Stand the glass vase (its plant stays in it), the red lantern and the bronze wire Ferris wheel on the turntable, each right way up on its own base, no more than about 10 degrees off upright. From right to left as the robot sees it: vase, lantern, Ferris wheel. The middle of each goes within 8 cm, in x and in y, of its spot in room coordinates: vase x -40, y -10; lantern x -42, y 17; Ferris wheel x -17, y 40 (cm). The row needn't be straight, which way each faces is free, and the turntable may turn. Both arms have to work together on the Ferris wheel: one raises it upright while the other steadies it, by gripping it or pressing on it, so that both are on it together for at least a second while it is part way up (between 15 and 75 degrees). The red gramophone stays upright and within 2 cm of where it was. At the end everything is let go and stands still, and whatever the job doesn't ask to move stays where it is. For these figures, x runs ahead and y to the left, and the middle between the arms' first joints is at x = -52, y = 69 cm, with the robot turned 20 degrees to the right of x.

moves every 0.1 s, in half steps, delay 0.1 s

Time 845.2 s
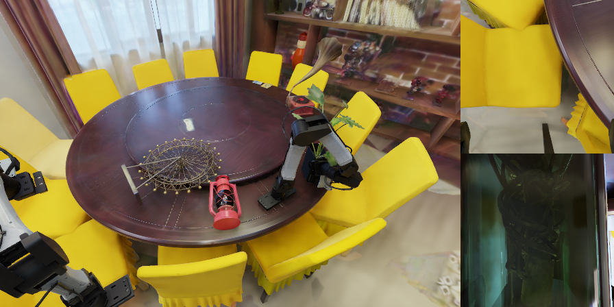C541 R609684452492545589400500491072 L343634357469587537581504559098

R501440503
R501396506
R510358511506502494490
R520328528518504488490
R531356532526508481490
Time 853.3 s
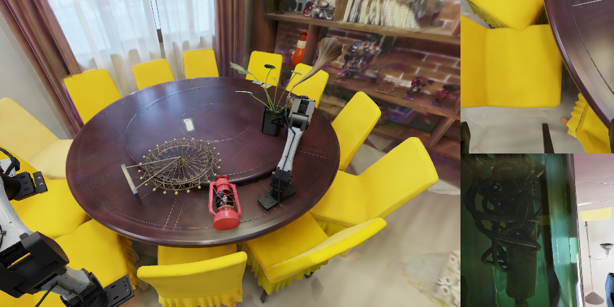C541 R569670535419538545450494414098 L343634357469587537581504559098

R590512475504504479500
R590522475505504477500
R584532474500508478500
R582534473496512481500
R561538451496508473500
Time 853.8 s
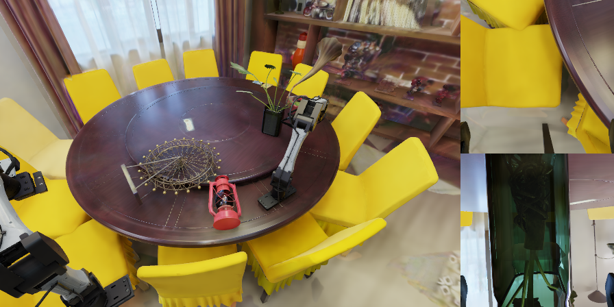C541 R583665528423537552444499417098 L343634357469587537581504559098

R538540427497502467500
R520534439496498469500
R507530438500490460500
R496536428500486457500
R490544417498484451500
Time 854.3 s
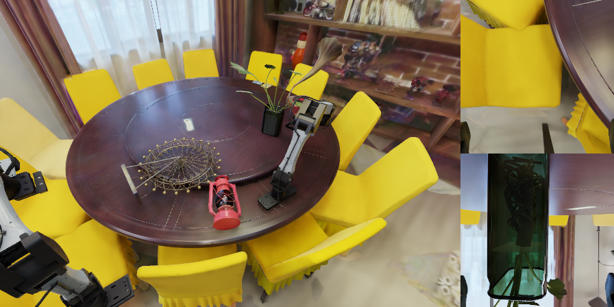C541 R586665517427540555442506419098 L343634357469587537581504559098

R480542420499478447500
R468544424499474447500
R472544436496474452500
R461546443493470452500
R451546447493466452500
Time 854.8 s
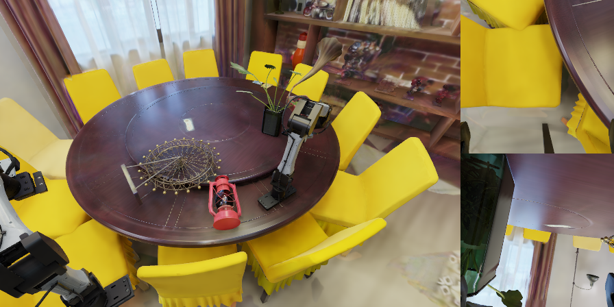C541 R576666504429550551454522414098 L343634357469587537581504559098

R461546453491470456500
R462542456492468457496
R458544458491466456500
R466542464491470458500
R466540464492468457500
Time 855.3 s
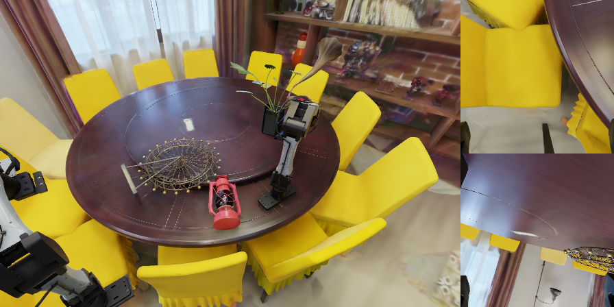C541 R562667496429559538476530408095 L343634357469587537581504559098

R462540463492466457500
R473540468492472461500
R473538468493470460500
R467538467493466455500
R478536471493472460500
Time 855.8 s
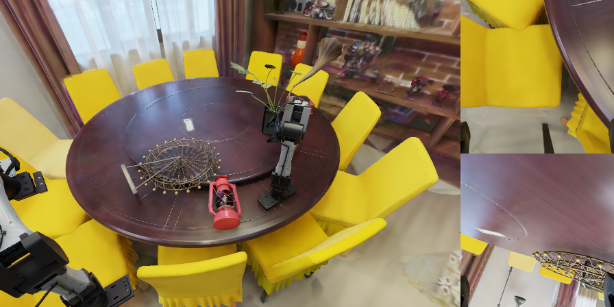C541 R548667491430567525499534406095 L343634357469587537581504559098

R477534469496470459500
R471536467497468457500
R481536471497472460500
R483532472498472458500
R476534470500468457500
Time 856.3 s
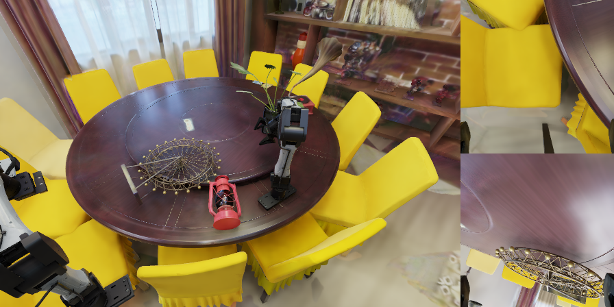C541 R535667485433573511523535409095 L343634357469587537581504559098

R485532476500474460500
R486528474503474459500
R481528471504472457500
R490528479502478461500
R489528476506478458495
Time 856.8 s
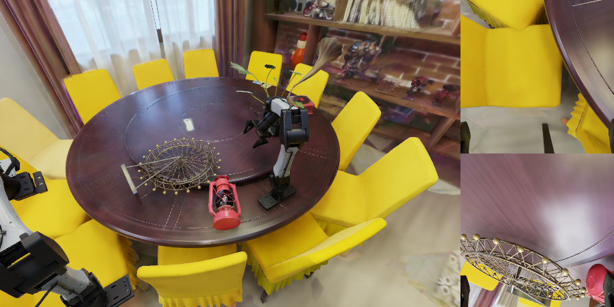C541 R523668477439580499548535419095 L343634357469587537581504559098

R483526475508474458495
R491522480509478461500
R492522483512478460500
R484520480515474459500
R492516487515480462500
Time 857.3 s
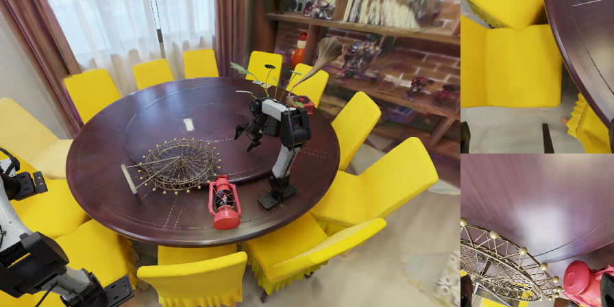C541 R513669468449585489567531432090 L343634357469587537581504559098

R490514489520478463500
R484512487522474462500
R489508495522480466500
R489508495525478466500
R484512487526474464500
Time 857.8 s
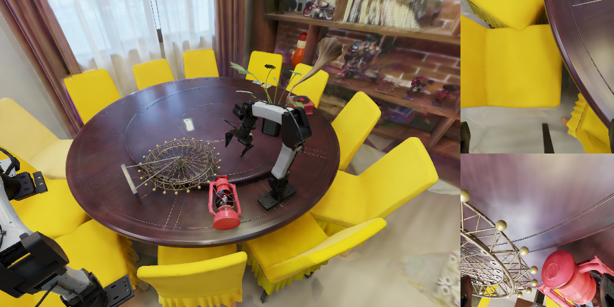C541 R504670457459589481582527450090 L343634357469587537581504559098

R489512498526480467500
R488518497528480468500
R485522490530476465500
R488520500528480468500
R488520500531478470500
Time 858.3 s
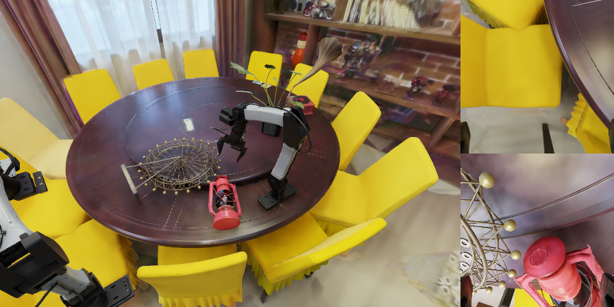C541 R497671445471593479593522471090 L343634357469587537581504559098

R485522490535474468500
R488518500533480471500
R491520506534482474500
R492520509535482475500
R489520502537480476500
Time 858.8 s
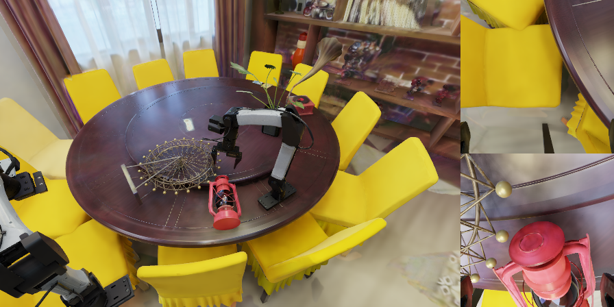C541 R493674434484597480598515491090 L343634357469587537581504559098

R492514519535488480500
R495512526533490483500
R494512527534490484500
R494514524533490483500
R494512527531492485500
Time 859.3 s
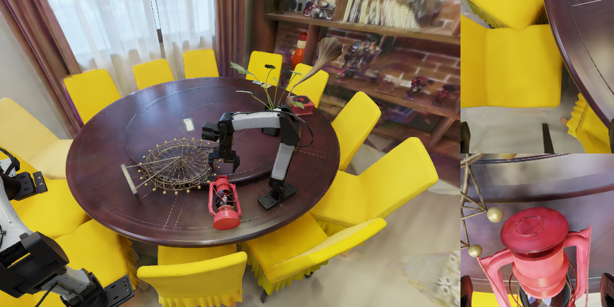C541 R491677427492598483600509504090 L343634357469587537581504559098

R494510532532494487500
R492508531532492487500
R492510531532492487500
R491510532532492487500
R492508538530496491500
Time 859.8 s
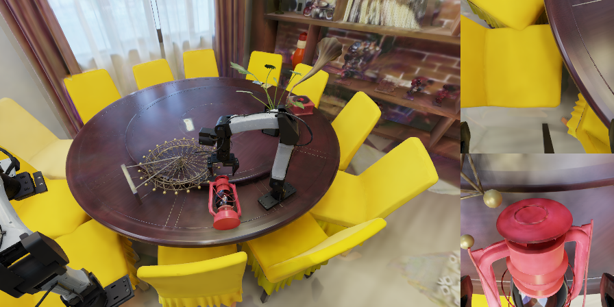C541 R491678424496599485599505511090 L343634357469587537581504559098

R493504541529498492500
R493504543529500492500
R493504543529500492500
R492504545529500492500
R492504545529500492500
R495504540526500493500
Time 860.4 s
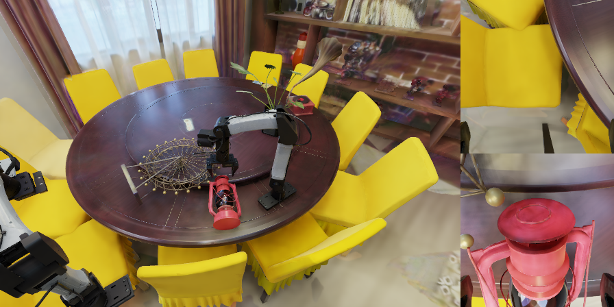C541 R490679424498599488599503512090 L343634357469587537581504559098

R500502536522500495500
R502500530519500496500
R504500524516500498500
R501500517511500498500
R501500510507500500500
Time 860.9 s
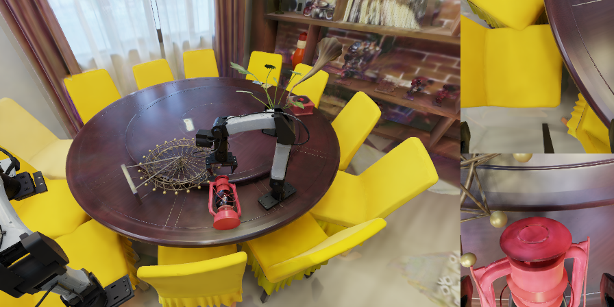C541 R490679427500600496599501513090 L343634357469587537581504559098

R499500504
hold
hold
hold
hold
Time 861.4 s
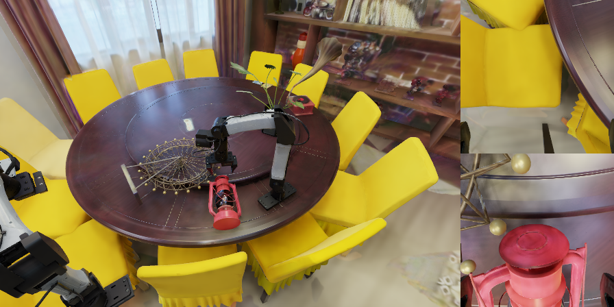C541 R490679428500600499599500513090 L343634357469587537581504559098

R503508499496500509500
R504516501495500518500
R511526502493500529500
R518532502490500537500
R517538499491498528495
R514542493492496516495
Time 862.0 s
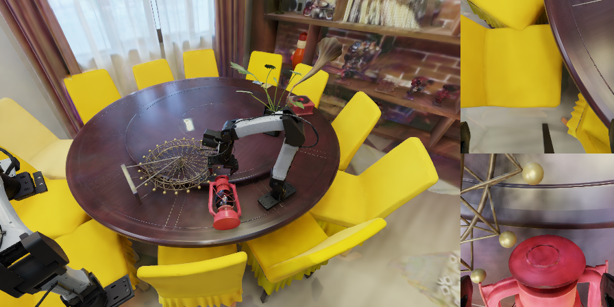C541 R490684430479598499597521511088 L343634357469587537581504559098

R508540491492496509500
R509536494492496505500
R506528494493496503500
R503524495494496501500
R506522494
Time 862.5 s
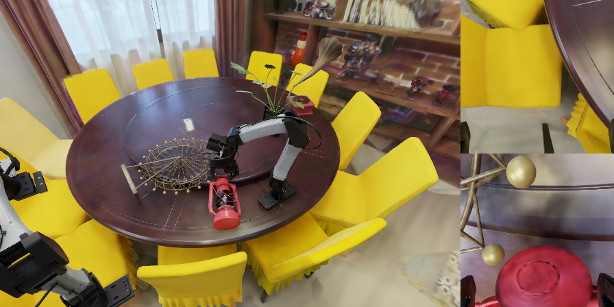C541 R489689429475597498596525512086 L343634357469587537581504559098

R506524494
R506530494495498497500
R506532494495498497500
R510528495495498497500
R510524495495498497500
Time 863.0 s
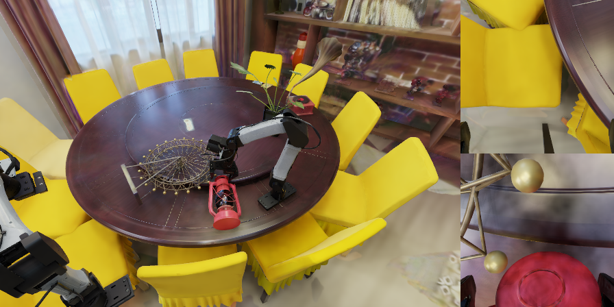C541 R488691429473596497596527512086 L343634357469587537581504559098

R512520496496498495500
R513520494494498494495
R513520494494498494495
R512520496496498495493
R510516495496498495493
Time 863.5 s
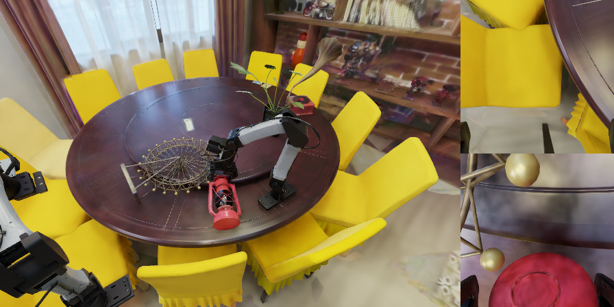C541 R488692429474596497596526512080 L343634357469587537581504559098

R506508499498498499493
R500500500499500502493
R500498500499500502493
R502498501500500500493
R502498501500500500493
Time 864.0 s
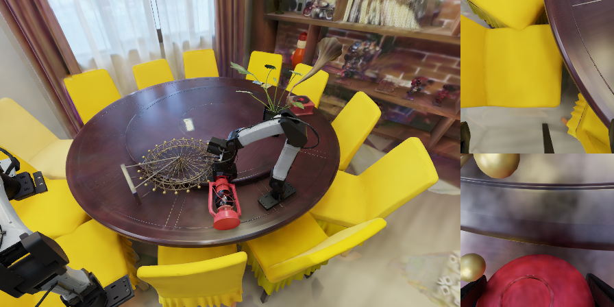C541 R489694429475597495596525512069 L343634357469587537581504559098

R502498501500500500495
R502498501500500500495
R502498501500500500506
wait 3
R502474494505500492500
R503450488508498484500
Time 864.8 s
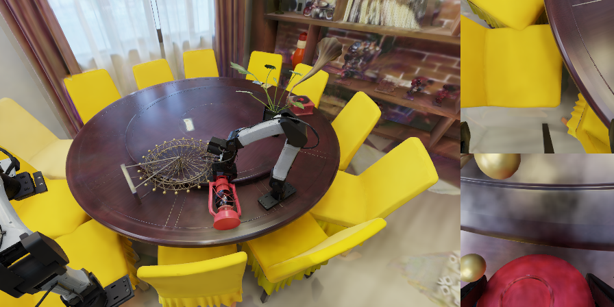C541 R490694429476597495596524512068 L343634357469587537581504559098

R493412481516496482500
R469384475521494490500
R460382469527492510500
R463392469533490526500
R474400466536486536500
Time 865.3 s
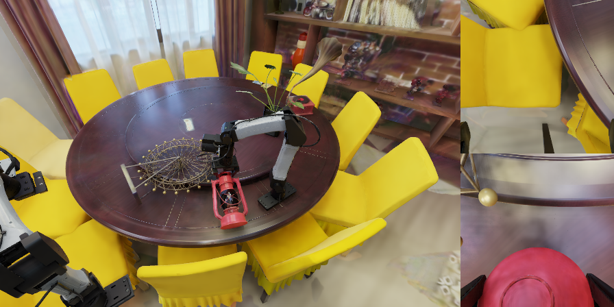C541 R493679422491600504597508522069 L343634357469587537581504559098

R479392467537484543500
R481394471534478539500
R479398474532474535500
R479408477531470530500
R478412479530466524500
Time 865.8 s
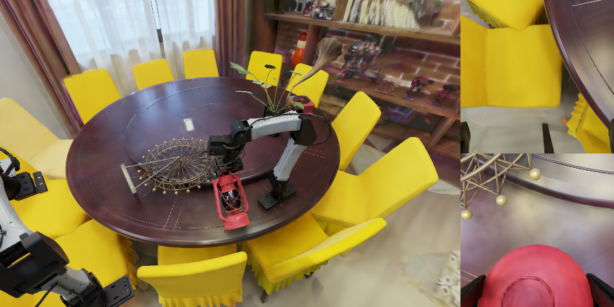C541 R494666414475595520589515542069 L343634357469587537581504559098

R480420482531462515500
R480424487531460511500
R478416497530458510500
R477406506530458510500
R476386525527460513500
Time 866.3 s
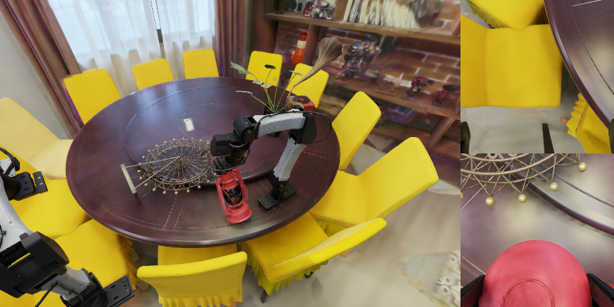C541 R495656411468591528575506566068 L343634357469587537581504559098

R478372538526462515500
R483378558522468517500
R489392576521474516500
R501422587517480514500
R509442585513484513500
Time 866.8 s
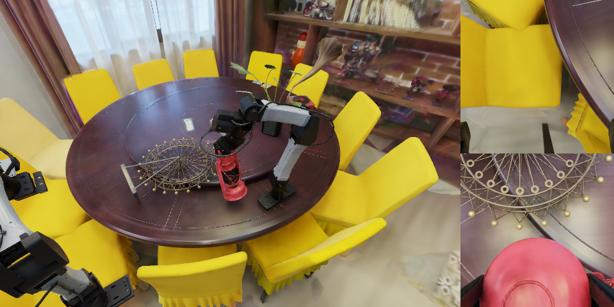C541 R494640422461587532562499578068 L343634357469587537581504559098

R509456570508486513500
R508468565507486512500
R508480568505488508500
R507484562505488508500
R508482560505486508500
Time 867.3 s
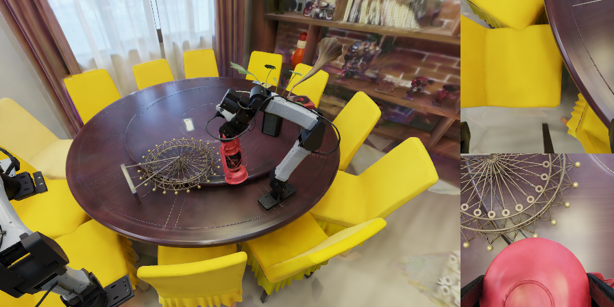C541 R498636441459584534562499578068 L343634357469587537581504559098

R512480563505486508500
R511478557506486509500
R519478551505486510500
R530478549505486510500
R532476542507486512500
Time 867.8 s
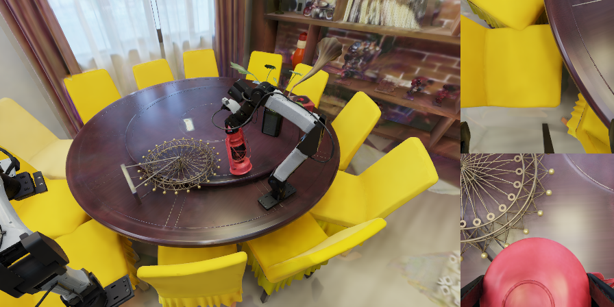C541 R505637457460585533563500577068 L343634357469587537581504559098

R533474541508484513500
R535474542508484513500
R529474540508484513500
R530476541508482513500
R531476544508482513500
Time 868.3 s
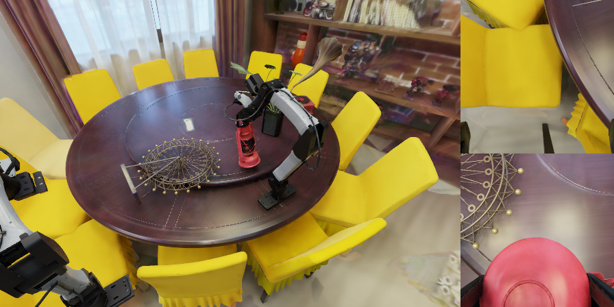C541 R516636468459584535564500577068 L343634357469587537581504559098

R528478542508484510500
R524486540508482510500
R521486538510482511500
R517486533511484512500
R501486520510484511500
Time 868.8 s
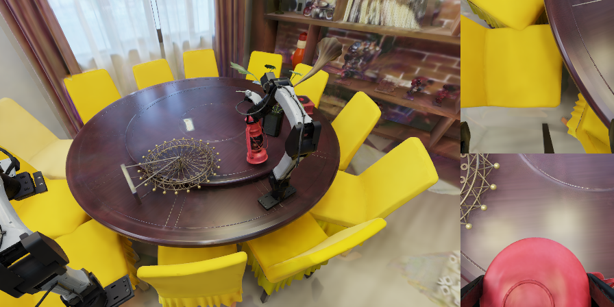C541 R528638477458584534564501577068 L343634357469587537581504559098

R495494516508486510500
R491502513507488512500
R495504516505490510500
R493498514506490509500
R488496511508492510500
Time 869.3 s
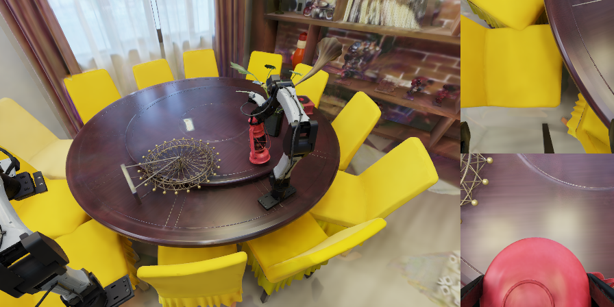C541 R531642479456584533561501579068 L343634357469587537581504559098

R485498509508492510500
R484498506508494510500
R485496505508494510500
R486500503505494508500
R488500504503496507500
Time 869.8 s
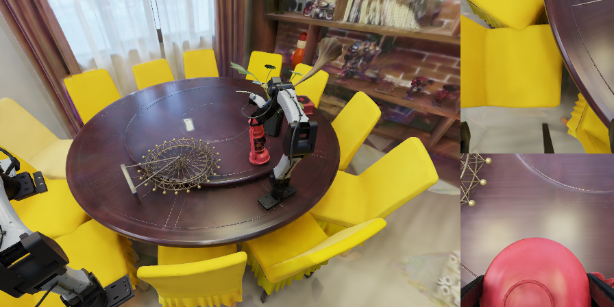C541 R532644480454582534560500580068 L343634357469587537581504559098

R488498504501496506500
R488500504501496506500
R488498507501496506500
R490498505501496506500
R490500505
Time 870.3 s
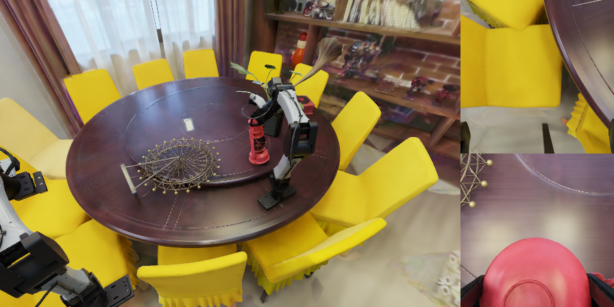C541 R531644480453581535560500580068 L343634357469587537581504559098

R491500503
R493498503
hold
hold
hold
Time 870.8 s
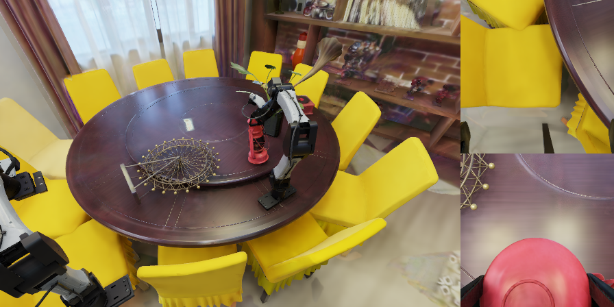C541 R530644481452580535559500581068 L343634357469587537581504559098

hold
hold
hold
hold
hold
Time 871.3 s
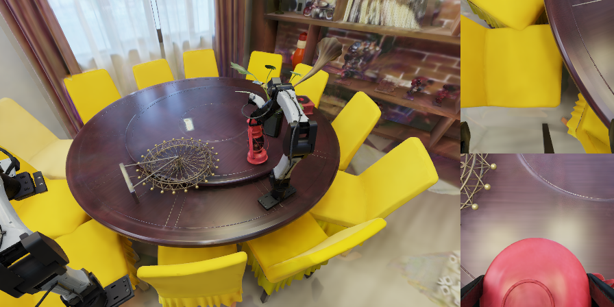C541 R530644481450580534558502581068 L343634357469587537581504559098

R504498501
R504498501
R504498501
R504498501
R512500496504502501490
R521500490508502505490
R526504481511500509490
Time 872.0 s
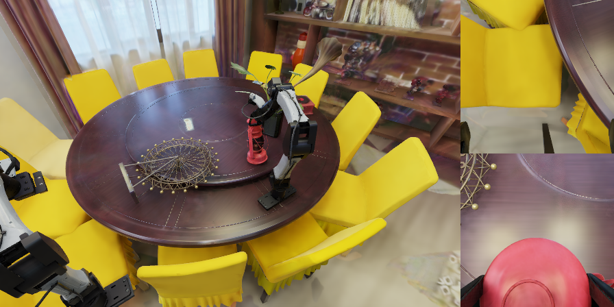C541 R531644481450579535559502580068 L343634357469587537581504559098

R526506474513498513490
R518506476511494512490
R511506479510494511490
R503504485507492507490
R496504488506492506490
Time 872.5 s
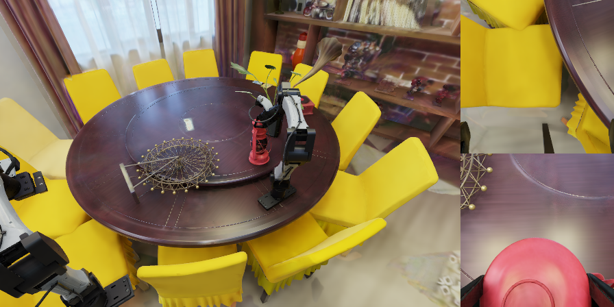C541 R536644478447574540561501579068 L343634357469587537581504559098

R493504493504494505531 L502500516499510502500
R491504492502494504531 L505500529499520502500
R505478482501494506518 L506498549499534504491
R517454473503496507500 L510494569500546507491
R502422482505496515496 L513490575502552508490
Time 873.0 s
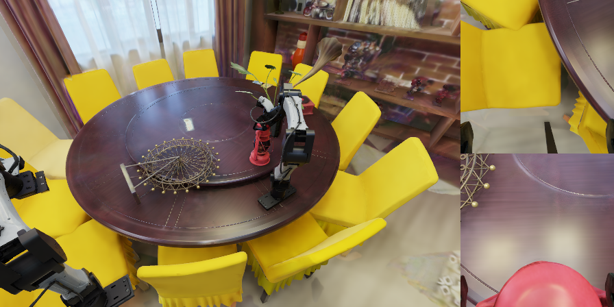C541 R538644476446575539561502579098 L343635361472588538585505552092

R476404496509496523495 L516490575502552508494
R469426499505496522500 L513490556505542508500
R455454504492500519494 L514490548505536508500
R439474506484504518495 L515490543506532506500
R430480509477508516493 L514490548506532506494
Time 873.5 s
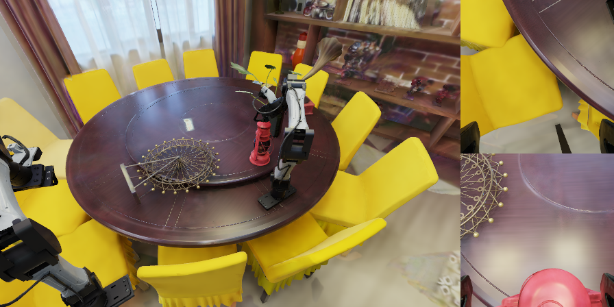C541 R535632475440569540559505581090 L345636372480588543596508528085

R433484511473514511495 L513494549504532505494
R429490513472522510488 L514494552504534505491
R425496513469526511490 L517496554504536505493
R421500511466530511495 L519496558505538508500
R449498509471528508500 L517494544506530506500
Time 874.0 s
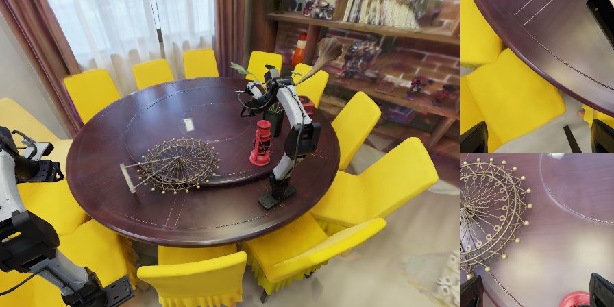C541 R517630476435570531559520578075 L347637380486588546599511510073

R448502507474530507491 L517494544506530506493
R438502507477530506491 L517496547506532506493
R422504502473530509500 L521498556506538506500
R448506507477528506500 L517500544505530503500
R449506505480530506492 L518500545505530503493
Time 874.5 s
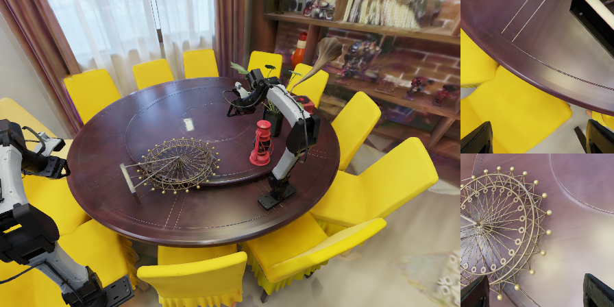C541 R503632476436572527567534566067 L349638388492587548599514493067

R438506500481532507492 L520498549506534506493
R423512493477532509500 L525502557506538506500
R448514499480530506500 L521502545505530503500
R452520497480532506492 L521502545505530503493
R442522493481532507492 L523502549507532504493
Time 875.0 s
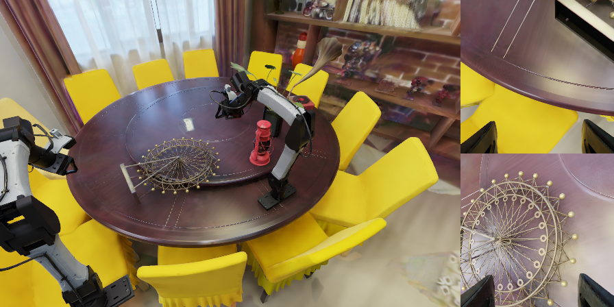C541 R489633474436572527572545553057 L351640396498587549596516476058

R426530485477532506500 L528506556507538504500
R451536492478528500500 L522506543505530503500
R453540491477530502492 L522506543507530504493
R447536487482532505492 L526506548507532504493
R434544476480534506500 L531508556507538504500
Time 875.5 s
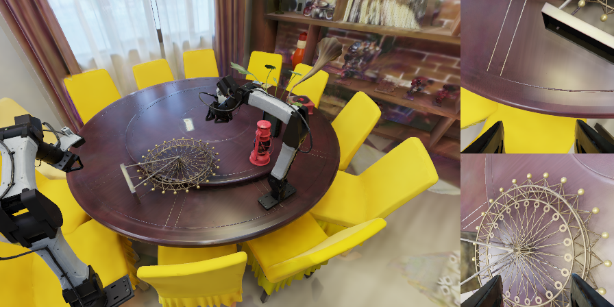C541 R476636470436571528575553538046 L354643403504587549590519460049

R456544483480530501500 L525510545506530502500
R458546484480532501493 L526514541506530502493
R451544480482532505493 L528512545507532504493
R439550470481534507500 L534516553507538504500
R460548481484528502500 L529514543506530502500
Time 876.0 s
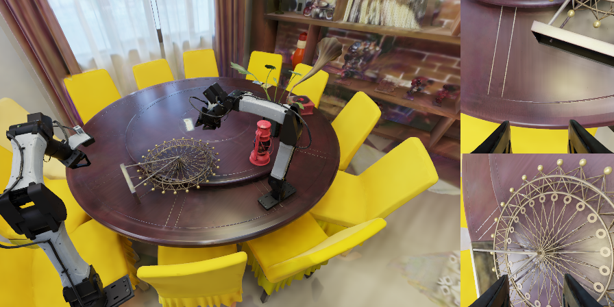C541 R463641464435570529576561522038 L358646411510587549581522445041

R463548480484530502495 L528516542506530502494
R456546476484532506495 L530516546508532503494
R445554464483534508500 L536520555508538503500
R464550474484528502500 L530518541506530502500
R469552475486530503500 L533522538506530502500
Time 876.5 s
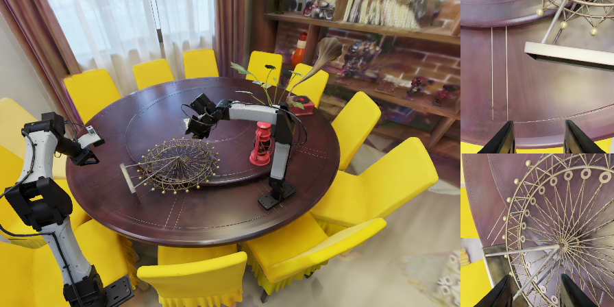C541 R451648457435570530575566505034 L362651419516587548569525432036

R462550470486532507500 L534522539508532503500
R452558459485532509500 L539526550508538503500
R468554472486528503500 L533524541506530502500
R473554473488530504500 L535528537504530501500
R468552469487532508500 L537526538506532502500
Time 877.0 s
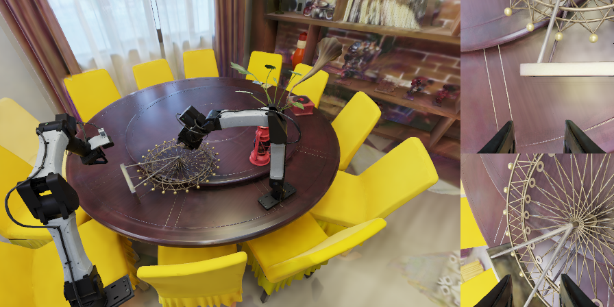C541 R441655449436569533570571487034 L366657426522587545555528421036

R462556459486530510500 L541530543508536503500
R475556469488526504500 L536530533504530501500
R482550476490526505500 L533526526504526501500
R484542480491524506500 L530520524506524499500
R485540479492520505500 L530518524506522499500
